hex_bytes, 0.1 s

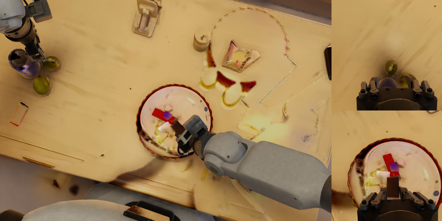R 43 1208 162, -31 90 32, 71 0 70, 27. L -355 1124 377, 0 100 0, 35 0 -94, 59. Camera 1266, 0 98 18, 100 0 0

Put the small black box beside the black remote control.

83480079C800800800FFF80080080080080080053C
